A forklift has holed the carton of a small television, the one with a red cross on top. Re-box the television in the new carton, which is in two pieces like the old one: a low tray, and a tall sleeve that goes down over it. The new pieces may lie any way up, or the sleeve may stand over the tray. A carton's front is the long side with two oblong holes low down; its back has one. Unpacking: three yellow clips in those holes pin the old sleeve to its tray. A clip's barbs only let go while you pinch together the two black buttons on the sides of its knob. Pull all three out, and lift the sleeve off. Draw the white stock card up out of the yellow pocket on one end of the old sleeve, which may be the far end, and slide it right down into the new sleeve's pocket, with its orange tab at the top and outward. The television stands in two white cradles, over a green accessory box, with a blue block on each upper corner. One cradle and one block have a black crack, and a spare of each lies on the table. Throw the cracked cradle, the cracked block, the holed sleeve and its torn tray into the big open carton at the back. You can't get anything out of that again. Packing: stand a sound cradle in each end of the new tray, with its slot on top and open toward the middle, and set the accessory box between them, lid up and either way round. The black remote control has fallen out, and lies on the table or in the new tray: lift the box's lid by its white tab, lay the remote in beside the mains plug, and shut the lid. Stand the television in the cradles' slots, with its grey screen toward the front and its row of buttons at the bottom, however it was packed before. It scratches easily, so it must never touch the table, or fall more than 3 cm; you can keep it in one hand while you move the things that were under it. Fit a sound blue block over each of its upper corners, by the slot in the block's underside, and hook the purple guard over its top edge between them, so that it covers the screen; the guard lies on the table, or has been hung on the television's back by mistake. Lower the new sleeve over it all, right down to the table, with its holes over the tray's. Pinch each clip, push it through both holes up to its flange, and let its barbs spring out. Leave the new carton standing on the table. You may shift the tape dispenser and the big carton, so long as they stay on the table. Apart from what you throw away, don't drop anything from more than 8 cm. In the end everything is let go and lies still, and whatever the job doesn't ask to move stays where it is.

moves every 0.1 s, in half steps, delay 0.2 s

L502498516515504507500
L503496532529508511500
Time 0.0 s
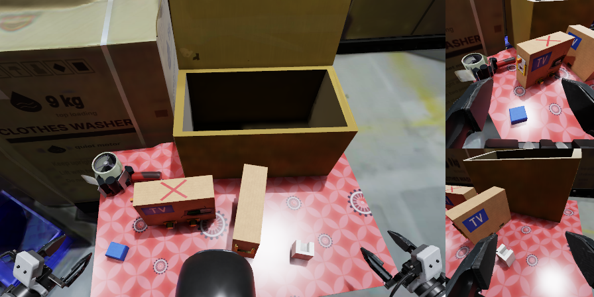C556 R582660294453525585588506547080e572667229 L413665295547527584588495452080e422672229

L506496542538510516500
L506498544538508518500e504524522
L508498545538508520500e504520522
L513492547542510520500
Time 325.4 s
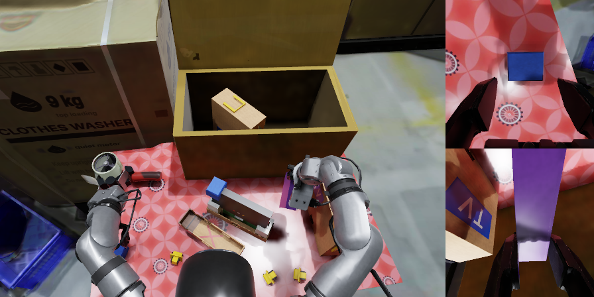C556 R550681342501593536403493521031e556625286 L412714302491594467403500525070e432644289

R496498500
R496498500
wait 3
R497496510502516504490
R496492518503530508490
R492492523503542512490
R490494519501544514490
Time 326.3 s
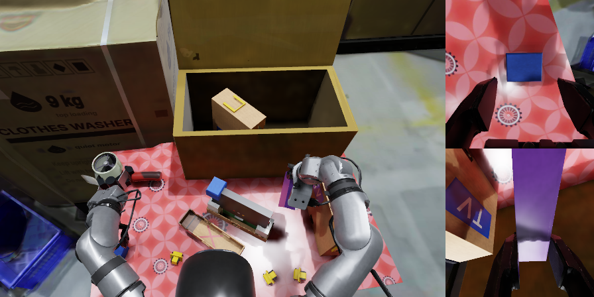C556 R549680343502593537404491526031e556625286 L412714302491594466403499525070e432644289

R489498515499546514490
R487500509497546512490
R485502508497546512490
R482502506497544514490
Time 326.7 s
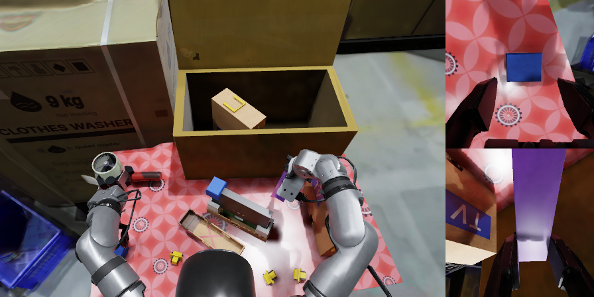C556 R547679346505593537415485550030e554625287 L412714302491594466403499525070e432644289

R480500502497544514490
R476500498497544514490
R473500495495544513490e493504507
R471498495497546512490e491504507
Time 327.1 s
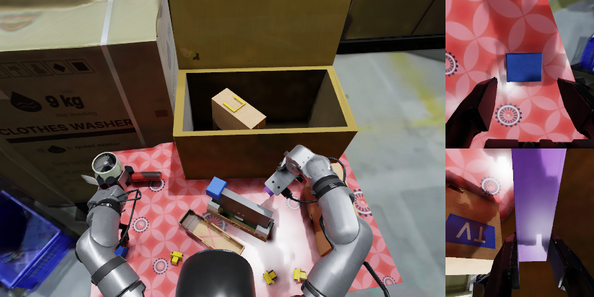C556 R544680347508594533433481571031e552625289 L412714302491594466403499525070e432644289

R469496493497544512490
R471498491497544512490
R473498489497544512490
R473496489497544512490
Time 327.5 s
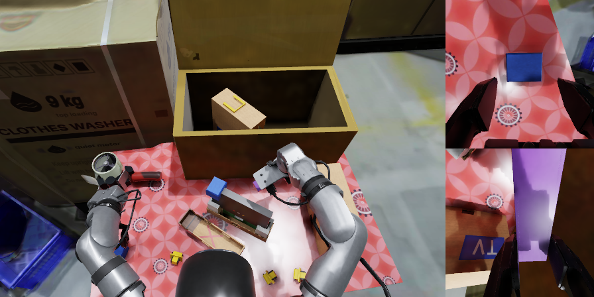C556 R539680345509596528456479587031e550626290 L412714302491594466403499525070e432644289

R473496487497544512490
R472494485497546512490
R472494483497546512490
R472496483497546512490
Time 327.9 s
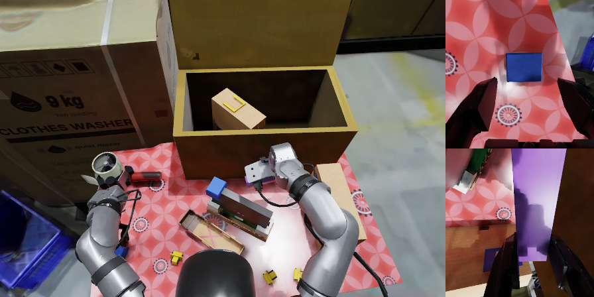C556 R534681343509597522483479596031e546625292 L412714302491594466403499525070e432644289

R474496482497544510490
R474494482497544510490
R476492482497546510490
R476494482497546510490e481508510
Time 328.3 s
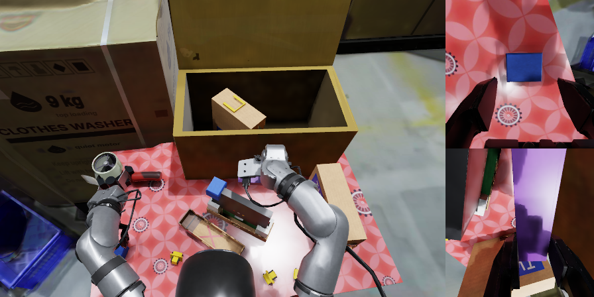C556 R528681340508598516510483598031e542625293 L412714302491594466403499525070e432644289

R474494480499546510490e481510510
R476494480499544508490
R479496474498530504490
R481500470498514502490
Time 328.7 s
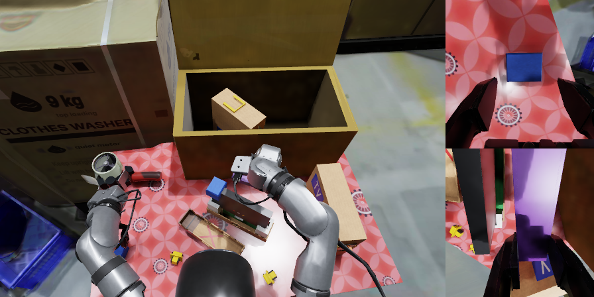C556 R523680337506599512537487592031e538626294 L412714302491594466403499525070e432644289

R485502469
R492500481
R495498486
R495498488
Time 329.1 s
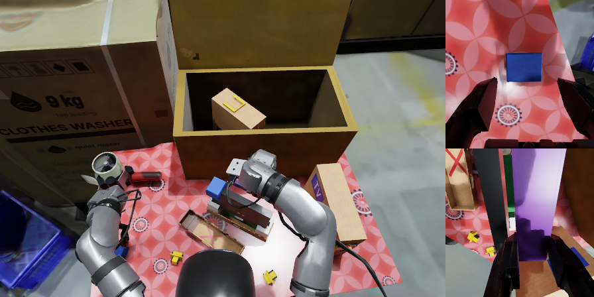C556 R519681331505599510546489588031e537626294 L412714302491594466403499525070e432644289

R495500486
R495500488
R497500488e497484492
R497500488e495482490
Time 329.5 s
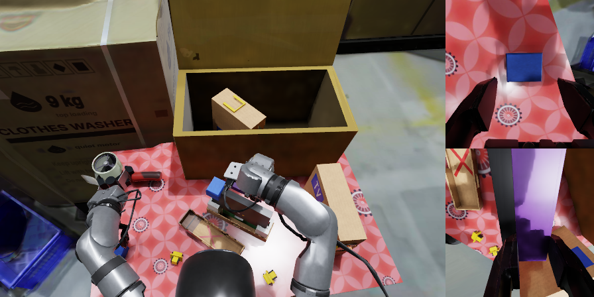C556 R518681329505599510546489588030e538625294 L412714302491594466403499525070e432644289

R497502488
R499502494
hold
R502496502
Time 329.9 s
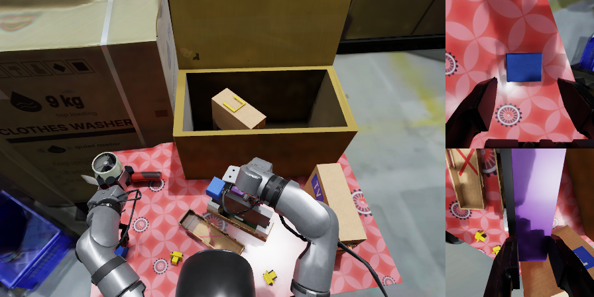C556 R517681327505599509547489588030e537623293 L412714302491594466403499525070e432644289

R502496504
R502496504
R502496504
R502496504
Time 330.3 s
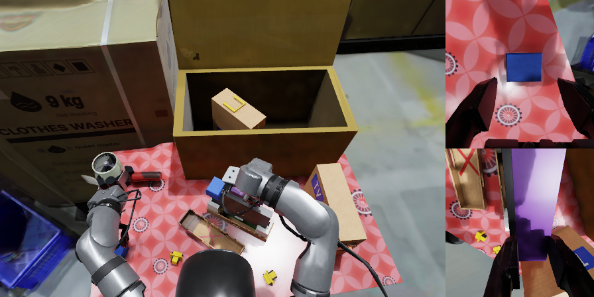C556 R517681327505599509546489588030e537623293 L412714302491594466403499525070e432644289

R502496504
R502496504
R502496504
R502496504
R502496504
R502496504
R502496502
R502496502
R500496504
R500496504
R502496504
R500496504
R500496504
R502496504
R502496504
R502496504
R502496504
R502496504
R498498500500500500490
R493500495494500503490
R491502493492502505490
R491504493492500505490
R494502497494500505490
R493506495494500503490e489490495
